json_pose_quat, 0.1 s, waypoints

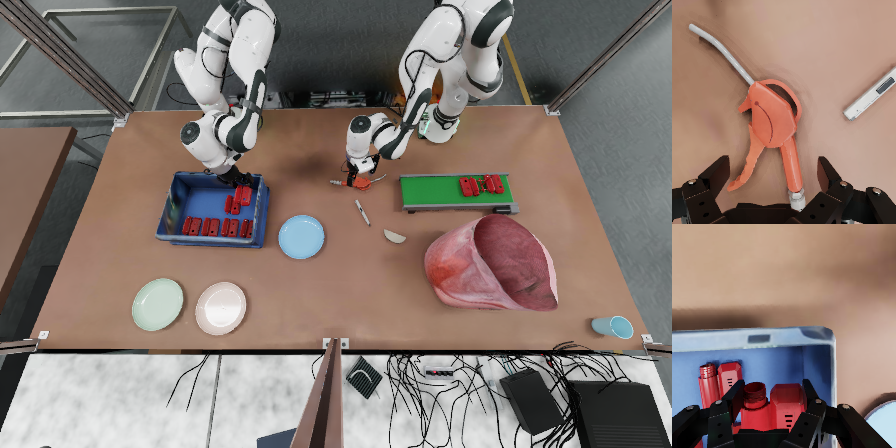R 353 -386 123, -4 12 -99, 6 99 11, 64. L 273 92 44, 1 -1 -100, 94 -33 1, 90. Camera 869 24 1056, -34 -1 -94, 0 100 -2
{"right": {"position": [0.353, -0.386, 0.123], "rotation": [0.022, -0.030, -0.998, -0.057], "gripper": 0.064}, "left": {"position": [0.273, 0.092, 0.044], "rotation": [0.007, 0.815, 0.580, 0.001], "gripper": 0.090}}

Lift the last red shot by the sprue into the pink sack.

{"right": {"position": [0.353, -0.394, 0.069], "rotation": [0.019, -0.028, -0.998, -0.051], "gripper": 0.024}, "left": {"position": [0.274, 0.151, 0.109], "rotation": [0.001, 0.867, 0.498, -0.001], "gripper": 0.089}}
